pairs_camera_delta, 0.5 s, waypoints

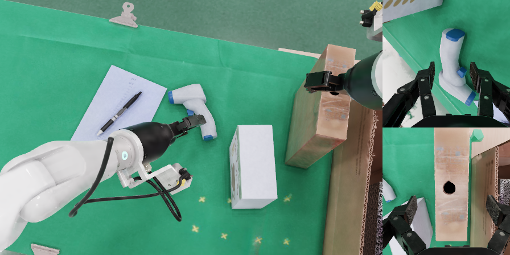R 256 -59 682, 6 0 100, 98 20 -6, 95. L 3 -5 876, 49 -19 85, -74 43 52, 51. Camera 895, 0 -30 -95

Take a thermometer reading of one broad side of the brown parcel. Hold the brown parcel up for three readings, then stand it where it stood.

R: position x=+0 y=+0 z=+2 rotation rx=-0.1 ry=+0.1 rz=+0.0 grip=-1 | L: position x=+10 y=-6 z=+10 rotation rx=+0.8 ry=-0.4 rz=+0.5 grip=-3
